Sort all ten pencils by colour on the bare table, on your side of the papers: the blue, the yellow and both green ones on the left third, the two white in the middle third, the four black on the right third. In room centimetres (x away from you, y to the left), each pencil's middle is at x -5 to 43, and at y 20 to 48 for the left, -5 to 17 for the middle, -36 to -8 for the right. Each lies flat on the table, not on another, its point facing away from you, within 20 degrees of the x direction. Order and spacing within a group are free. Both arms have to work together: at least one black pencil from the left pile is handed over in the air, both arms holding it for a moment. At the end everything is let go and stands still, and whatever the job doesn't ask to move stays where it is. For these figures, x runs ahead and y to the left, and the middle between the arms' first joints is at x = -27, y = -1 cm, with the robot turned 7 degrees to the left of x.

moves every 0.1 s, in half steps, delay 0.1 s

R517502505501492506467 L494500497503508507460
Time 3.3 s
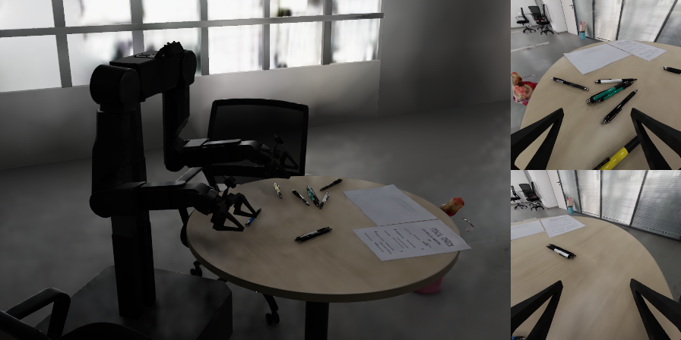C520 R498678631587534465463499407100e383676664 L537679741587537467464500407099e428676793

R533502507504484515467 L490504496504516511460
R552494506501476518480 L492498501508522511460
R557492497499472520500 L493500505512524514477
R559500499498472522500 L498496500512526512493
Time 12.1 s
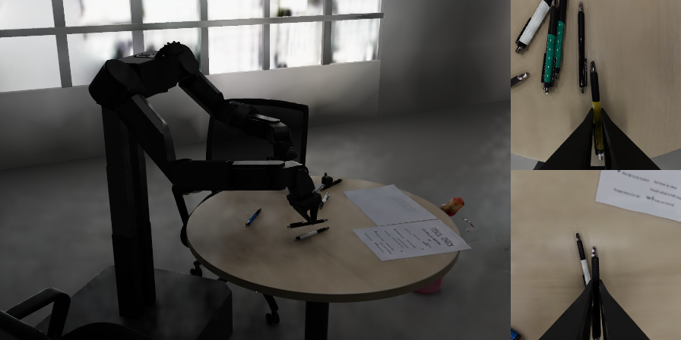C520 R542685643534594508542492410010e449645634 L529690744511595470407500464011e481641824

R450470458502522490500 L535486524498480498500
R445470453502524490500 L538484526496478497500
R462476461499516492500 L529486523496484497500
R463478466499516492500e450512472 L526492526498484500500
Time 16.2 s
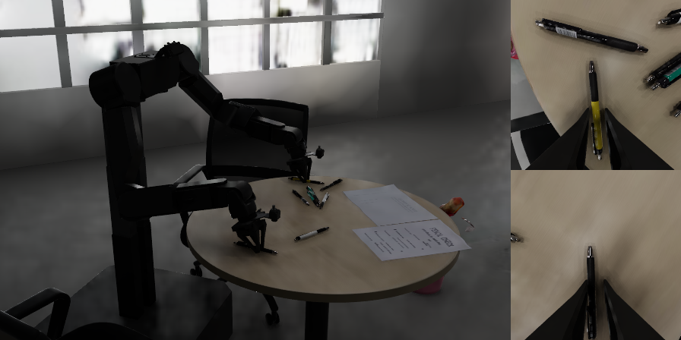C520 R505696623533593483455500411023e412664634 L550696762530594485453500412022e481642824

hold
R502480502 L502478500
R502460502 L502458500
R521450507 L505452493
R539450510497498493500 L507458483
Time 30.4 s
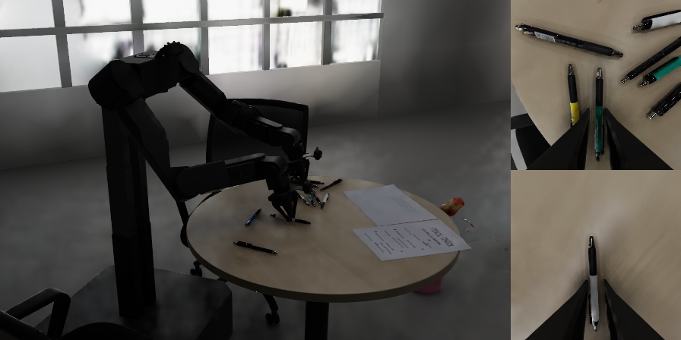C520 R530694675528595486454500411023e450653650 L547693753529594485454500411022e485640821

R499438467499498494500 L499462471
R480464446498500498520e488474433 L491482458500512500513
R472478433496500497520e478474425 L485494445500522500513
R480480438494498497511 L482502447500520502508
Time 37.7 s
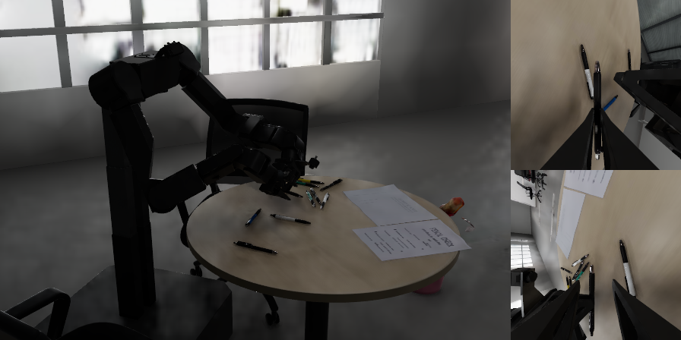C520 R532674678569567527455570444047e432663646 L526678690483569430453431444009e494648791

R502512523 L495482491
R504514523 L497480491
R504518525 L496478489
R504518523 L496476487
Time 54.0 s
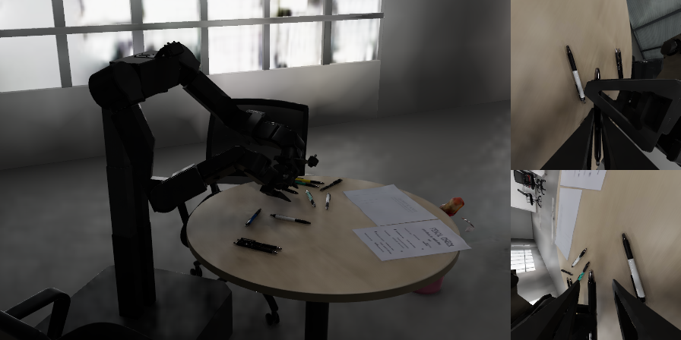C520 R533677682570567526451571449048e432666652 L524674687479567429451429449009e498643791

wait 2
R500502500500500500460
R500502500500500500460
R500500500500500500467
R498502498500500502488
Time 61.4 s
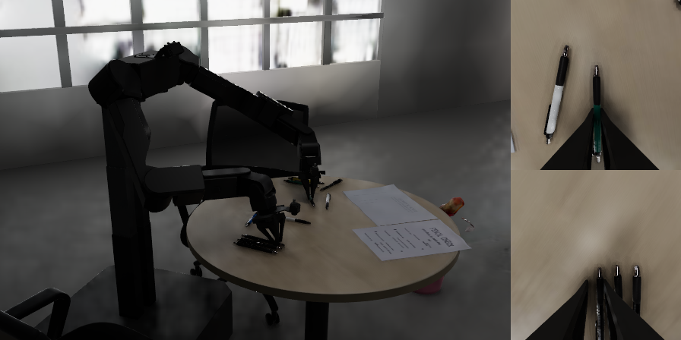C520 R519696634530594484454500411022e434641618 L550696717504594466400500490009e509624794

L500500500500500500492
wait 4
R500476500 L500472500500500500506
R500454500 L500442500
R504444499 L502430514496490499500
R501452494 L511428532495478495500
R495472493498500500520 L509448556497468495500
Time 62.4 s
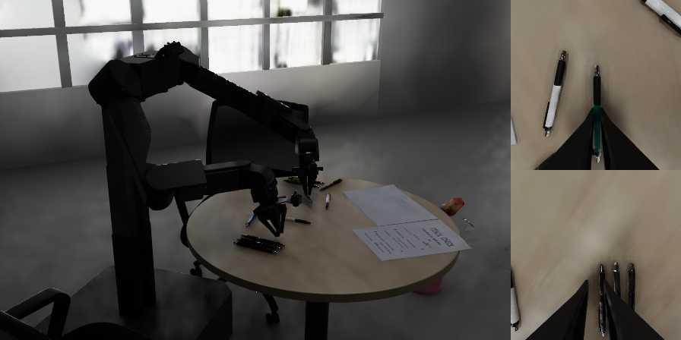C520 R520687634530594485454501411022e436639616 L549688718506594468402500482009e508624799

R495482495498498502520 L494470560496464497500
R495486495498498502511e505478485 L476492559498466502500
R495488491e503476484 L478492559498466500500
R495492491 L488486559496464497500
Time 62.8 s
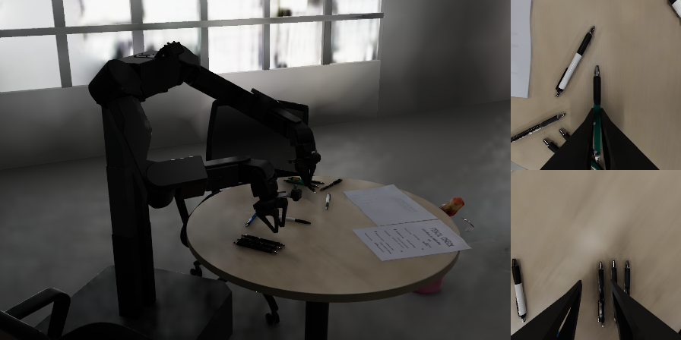C520 R519684634529594485455500411042e436636615 L547687729515594470410500456009e503625810

R495498493 L488486559496464497500
R494502497 L487494559498464500500e460518548
R494502499 L487498557498466500500e461520542
R494502497 L490502547498466498500
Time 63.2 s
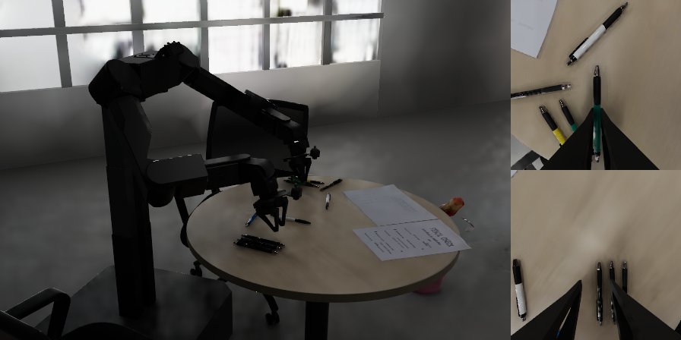C520 R519684634530594485455500411042e437634614 L545688739522594474425499434009e496629818

R496502497e502484490 L495502544501464496500
R496502497e504482490 L499502532498464498500
R501496494 L498506526498464500500
R502496498 L500500512498480498500
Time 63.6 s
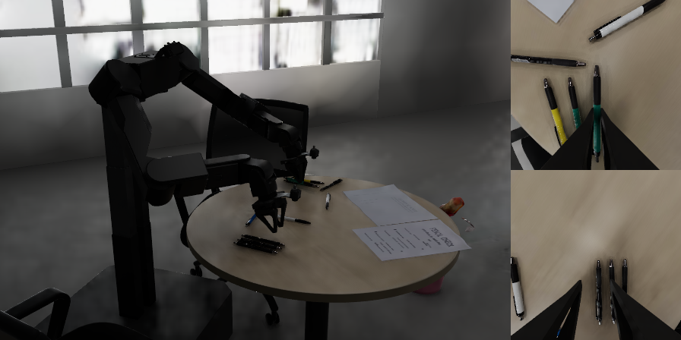C520 R519684633529594484455499411042e437633613 L544691747529594483447501415009e492633820

L499500496498490498500
L501500492498486498500
L499506494496490499500
L499506496
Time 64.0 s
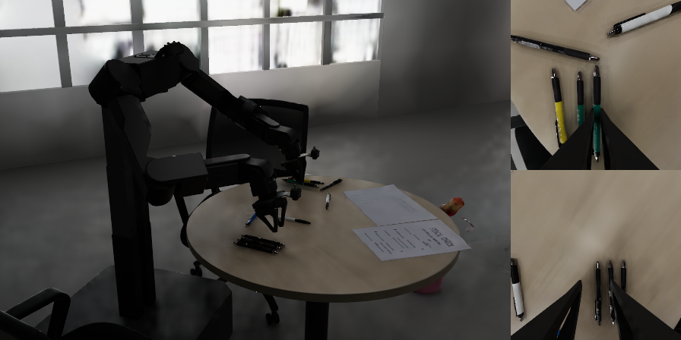C520 R519684633530594484455499411042e437633613 L543693747530594485454501411009e491635819

L502504500
Re505488495 L504502499
Re505486495 L505506497
L504506501
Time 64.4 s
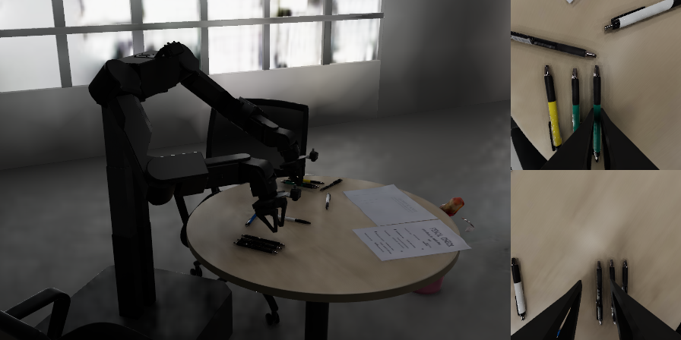C520 R519684634529594485455500411042e437632612 L543695747530594485453500412009e490636819

L504502501
L504498501
L504496499
L504494499
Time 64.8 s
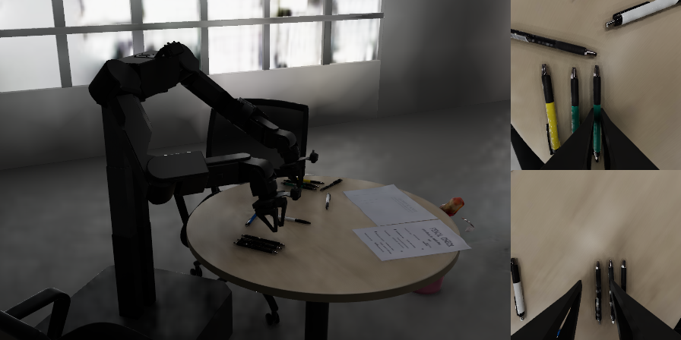C520 R519684633529594485455500411042e438631612 L543696747530594485454501411009e490637819

L504494499498500500514
L504494499498500500514
L504496501500500500510
hold
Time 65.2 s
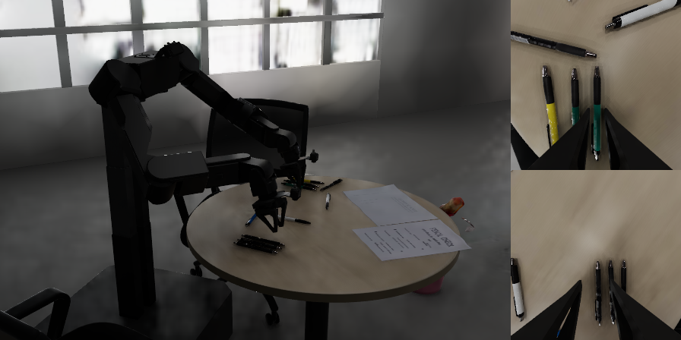C520 R519684633529594484455499411042e438631612 L543695747530594484454500411022e490637819

hold
L502496500
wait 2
L500482500
L500462500
L510458502
L518458503
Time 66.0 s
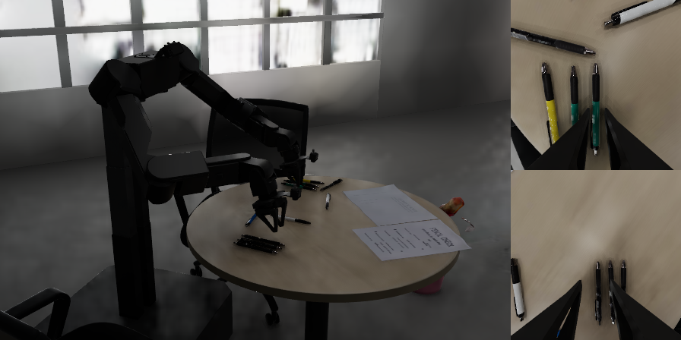C520 R519684633529594484455499411042e438631612 L543693745529594484453500412022e491636819

L522470514503508496520
L521476518504518499520
L527478521507524497512
L528484527509528497500
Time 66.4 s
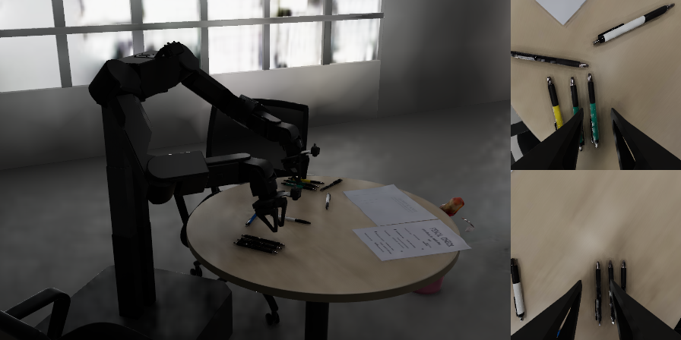C520 R519684633529594484455499411042e438631612 L545688744528594480441500419041e493632820

L526490528510530500500
L530490529511530498500
L530490527511528498500
L530492529511528498500
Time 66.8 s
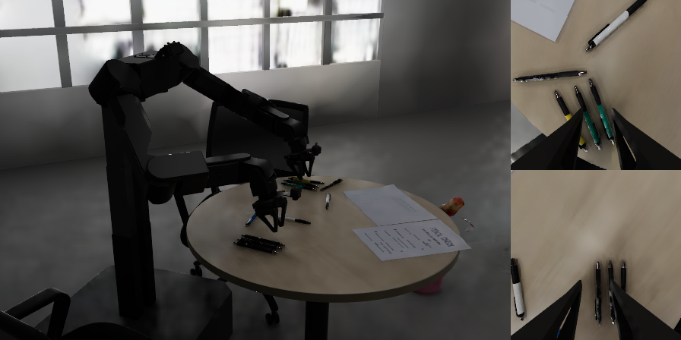C520 R519684633529594484455499411042e438631612 L548686746522595478422504437041e496626821

L530490527509528497500
L532492529509526495500
L532492529509528495500
L530494529511530496500
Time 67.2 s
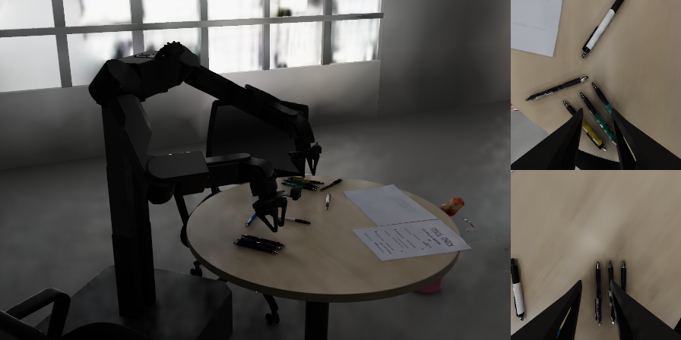C520 R519684633529594484455499411042e438631612 L551685746517596476409506459041e499621820

L535492532511528494500
L534492528509528493500
L532492525509528493500e514482490
L529494521509528495500e514484486
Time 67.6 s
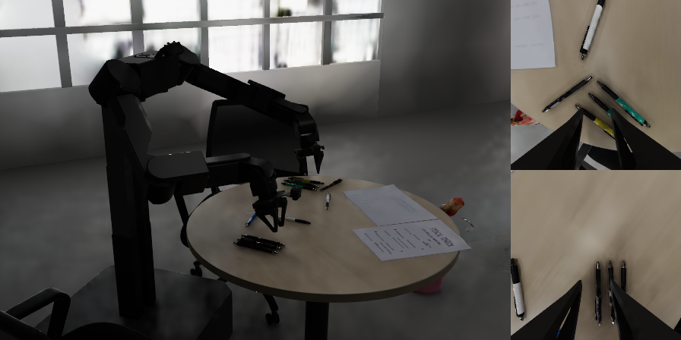C520 R519684633529594484455499411042e438631612 L555684750515596478402512483041e502616818

L529492511505528495500
L532488503505530493500
L528492504505532493500
L525496506505532495500
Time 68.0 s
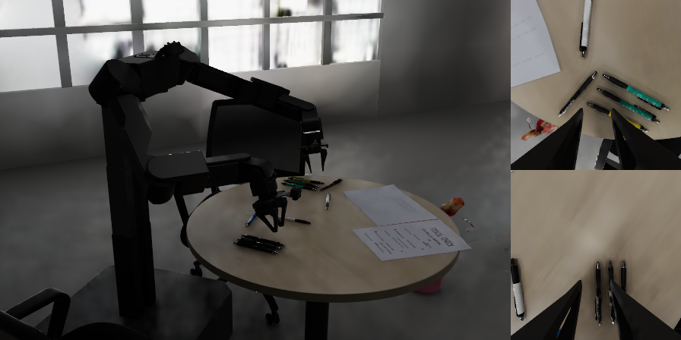C520 R519684633529594484455499411042e438631612 L560683752514596477401516507041e505613815

L523494506505530495500
L528492504505530493500
L526494504503532492500
L524496502503532494500
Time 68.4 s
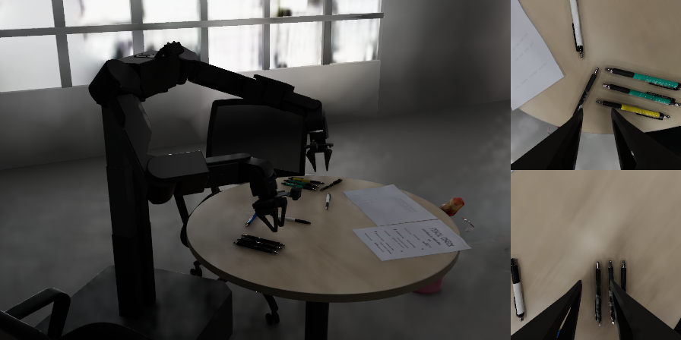C520 R519684633529594484455499411042e438631612 L564683753512596476407520531041e509609811

L522496502503532494500
L524498502503532492500
L520500501503534492500
L520504503505534493500
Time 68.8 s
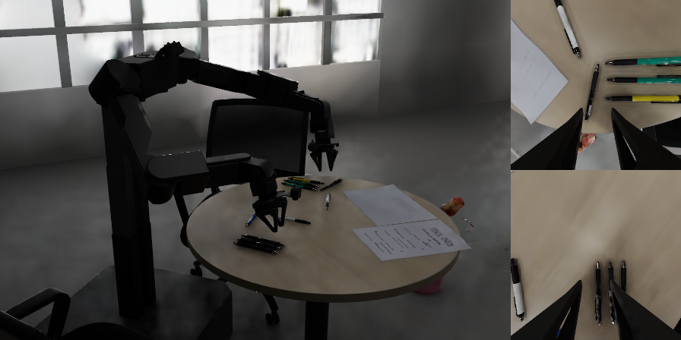C520 R519684633529594484455499411042e438631612 L568683754510596473418523553041e512604806

L518508501505526495500
L516510501505520495500
L514514502505510497500
L512516502
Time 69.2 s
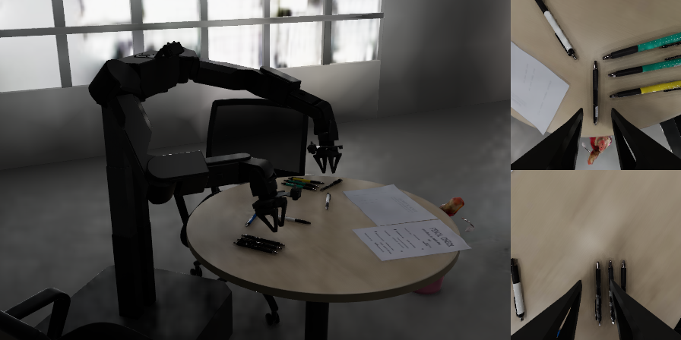C520 R519684633529594484455499411042e438631612 L570686754508596473427524565041e514601802

L512514500
L506516499
L502518502
L502518502
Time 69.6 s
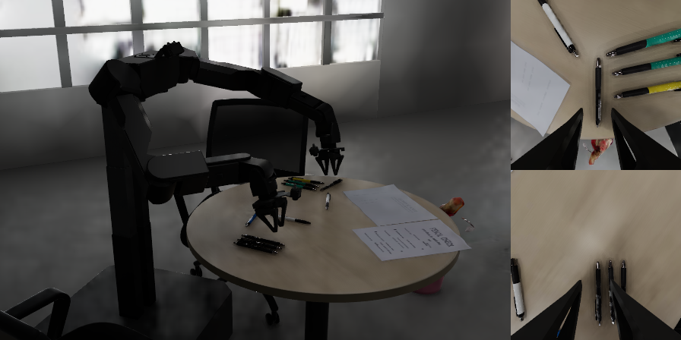C520 R519684633529594484455499411042e438631612 L572687753509596473427525564041e515601799

L500522502
L496524501
L494524501
L495522503
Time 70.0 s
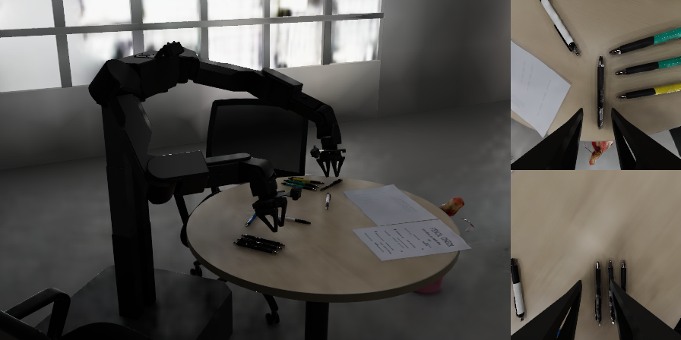C520 R519684633529594484455499411042e438631612 L573689752509596473427525564041e515602798

L495518503
L495514503
L493512503
L493512503
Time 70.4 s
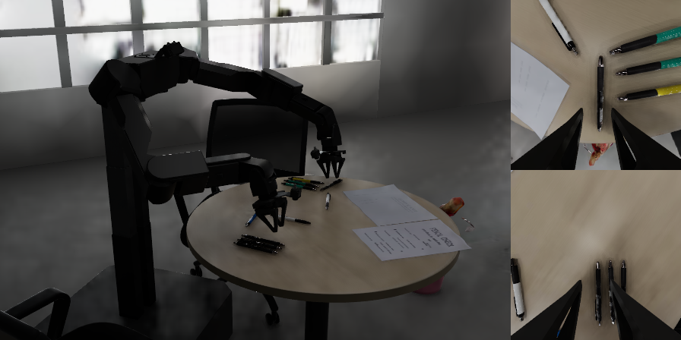C520 R519684633529594484455499411042e438631612 L573689753509596473427525564041e515602797

L493512503
L493512503
L496510501
L498504500
hold
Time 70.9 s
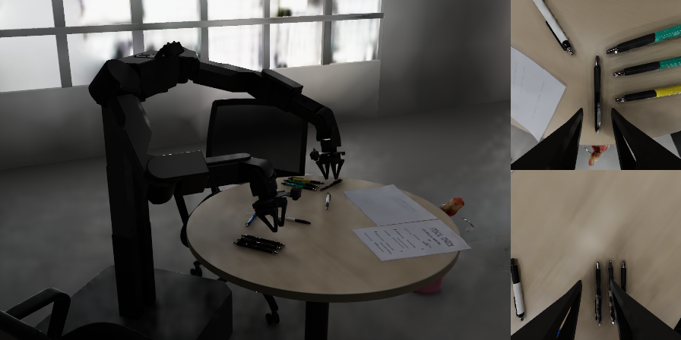C520 R519684633529594484455499411042e438631612 L572691753509596474428524565041e515603797

hold
hold
L498508500500500500483
L496514497500498500483
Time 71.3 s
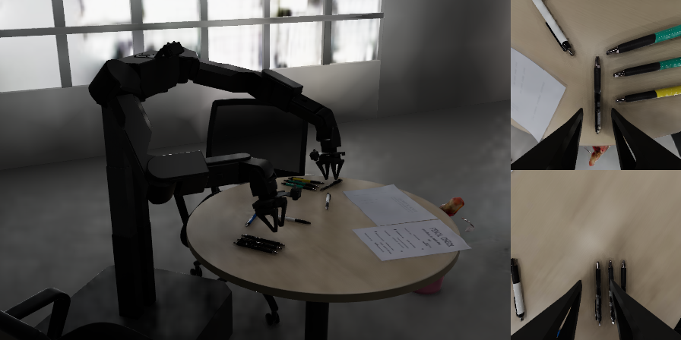C520 R519684633529594484455499411042e438631612 L573691753509596473428525565034e515603797

L494518497500498500491
L497516493
L501512494
L503510494
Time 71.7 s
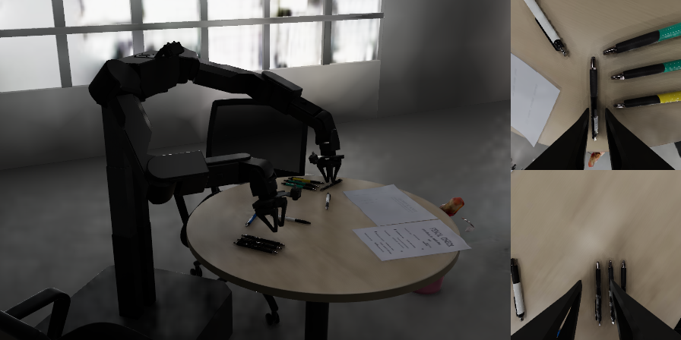C520 R519684633529594484455499411042e438631612 L572694753509596474428524565023e515605796

L501512494
L501514496
L500510498
L500506500
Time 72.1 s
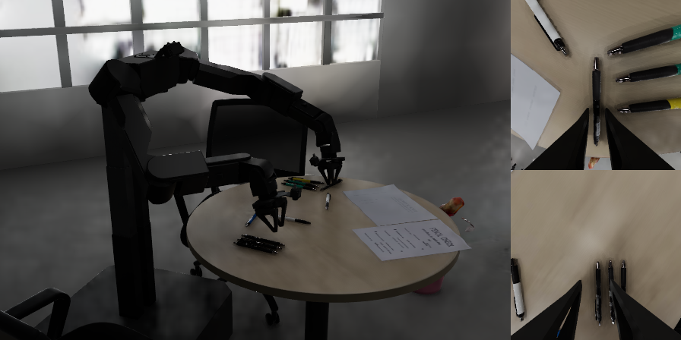C520 R519684633529594484455499411042e438631612 L573696752509596473427525564023e515606794

hold
L500504500
hold
L500504498
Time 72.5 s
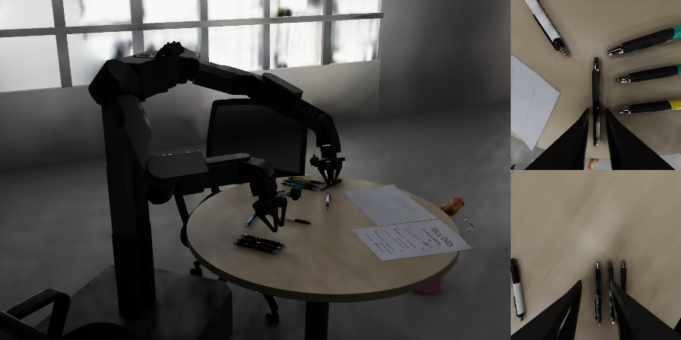C520 R519684633529594484455499411042e438631612 L573696752509596473427525564023e515606794

L498504498
L498504498
L498504498
L498504498
L498504498502500500477
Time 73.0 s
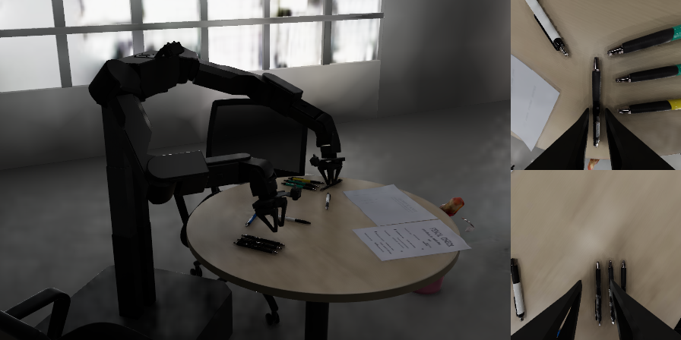C520 R519684633529594484455499411042e438631612 L573696752509596473427525564023e515606794

L498504498502500500477
L499502496500500500489
L498500498500500500492
L498502498500500500492
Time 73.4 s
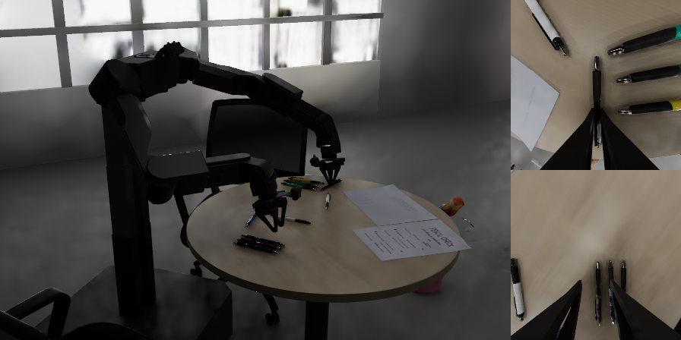C520 R519684633529594484455499411042e438631612 L573696752509596473427525564009e515606794

L498500498500500500492
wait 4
R503490519505506497507 L498474498500500500506
R504478535511510494507 L498448498
R510476554518508489500 L496436487501492504500
R514480567522510487500 L502426486505482507500
R509490570522508489500 L494438463505476509500
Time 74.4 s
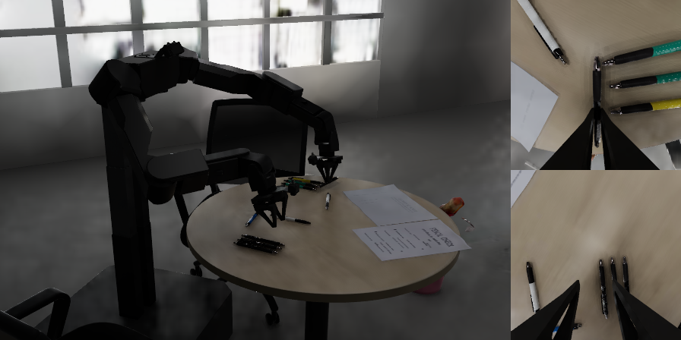C520 R520679637534593488446509416048e438632613 L569691751505598481422516561010e516604793

R508494566520508489500 L479456440504474513500
R505494547516506490500 L479472432498484510500
R506494550515506492500 L474486437500482512500
R506494552518510491500 L461496453505472519500
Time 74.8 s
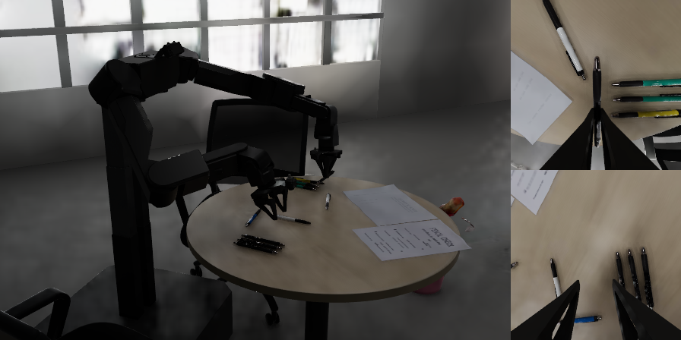C520 R520677644539592494441520422048e438637617 L563685740499599487413506549010e516606789

R508494552516506490500 L476498458502478512500
R504494553516504490500 L472494447500482514500
R504492549516508490500 L466486448503474519500e502506472
R505494547515508492500 L478492460504480513500e504498476
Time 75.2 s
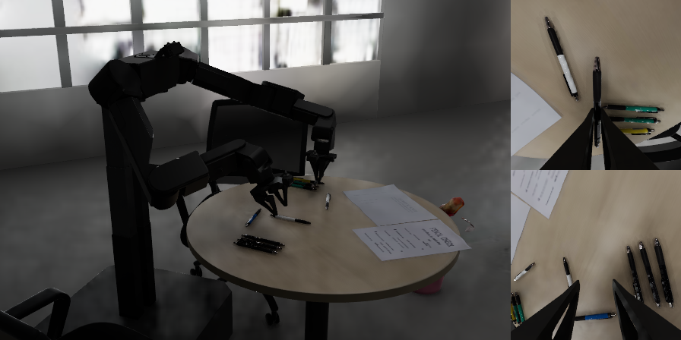C520 R521675650545589498438530428048e437642621 L556683729488598486405493532010e516612785

R506494554516506490500 L475496468508486511500
R506492552516508488500 L471484453505476517500
R503494547516506490500 L472490459506484511500
R504494549516508490500e496546550 L464492448500486514500
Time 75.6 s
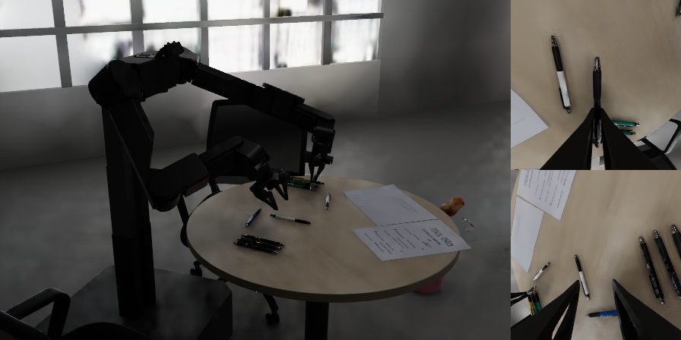C520 R522674657551586503436540434048e437648627 L551683722480598490403482517010e516613780

R507490546514512488500e495550558 L456488444501480518500e503490480
R504496551516506490500 L465490452500486514500e507480479
R504496551516506490500 L467484454502492511500
R505494541514512486500 L473468441498480514500
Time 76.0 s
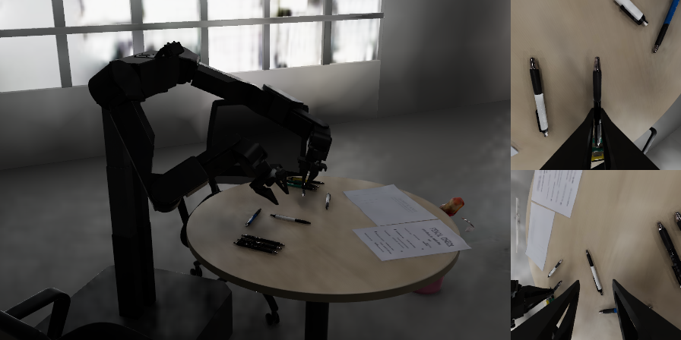C520 R523672663557582505435549442048e436655635 L542684713468594488405468501010e516613776

R505496543514508488500 L474470445496486512500
R504500553516508488500 L467472440494484515500e505480481
R509498546514514486500 L463474437493474521500e505480483
R513504559519514485500 L469478452499478518500
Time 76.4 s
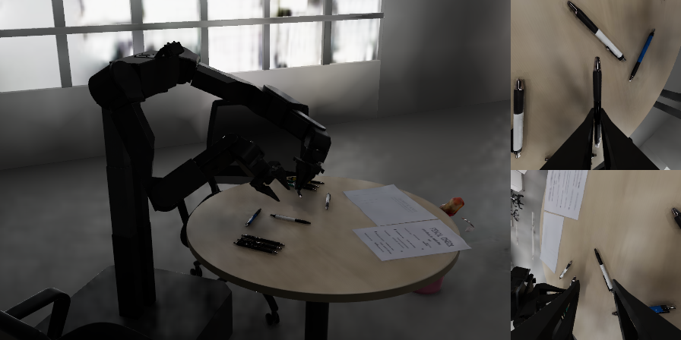C520 R525671668566575504435559452048e434662646 L535682703459589482411456485010e516613773

R514510561519512483500e477552618 L470468447491474521500
R513516545516510488500e476540601 L475472455488472522500
R510528536515510494500 L473474463486472524500e500496512
R513528520506506499500 L478482476488472522500e501498520
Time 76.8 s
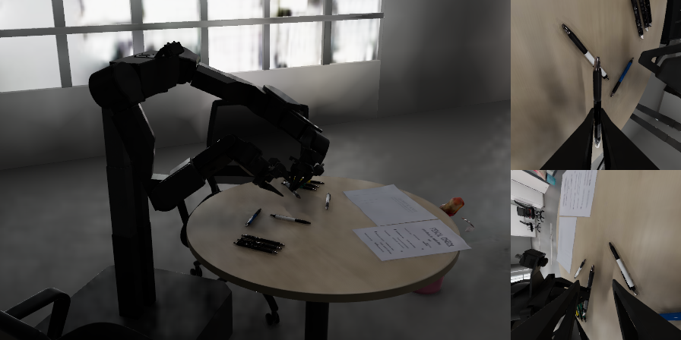C520 R529670676575566505441570460048e431669661 L529677692449579465426439471010e516614772

R507532519508502503500 L487486494493476517500
R504526515505500505500 L504482503490482511500
R502524514505502505500e502500500 L504490511492486509500
R506522515e505498497 L502488502492484511500
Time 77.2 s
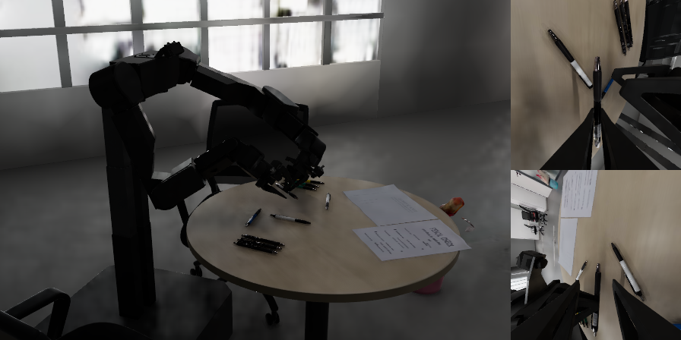C520 R530673678576565506441572464048e430670665 L526677689447573457436432464010e515615774

R506520511 L500482500493490507500
R508518501 L499482504496494501500
R508518503 L503480505
R509518508 L503478507
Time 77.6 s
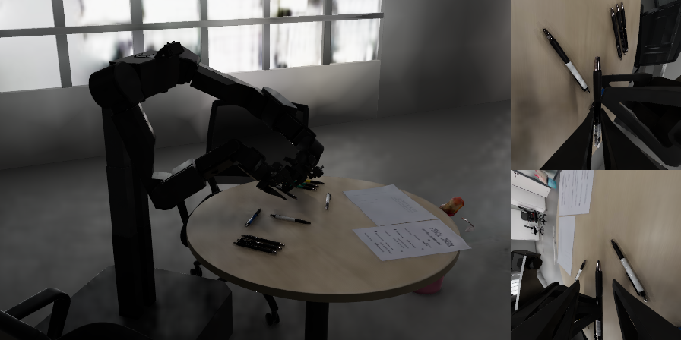C520 R531675679575566505440571463048e431670665 L524676688447571454439430463010e515616775

R507516509 L505480505
R504514511e507496493 L507482505
R504508511e507496493 L511484508
R503504507 L509482506
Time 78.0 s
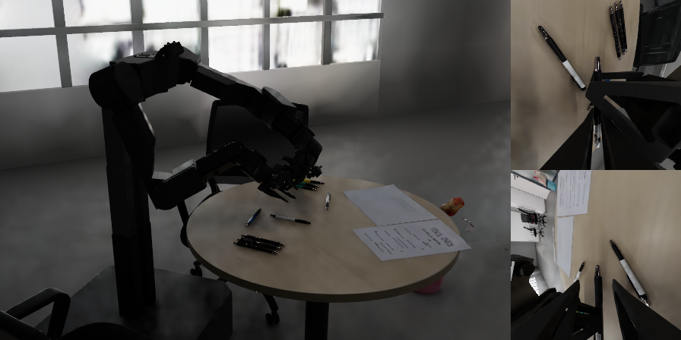C520 R532676679575566505439571464048e431670665 L524676688447571454439430462010e515616776

R501506506 L508482503
R501506506 L508482503
R501506506 L508482503
R501506504 L508486503
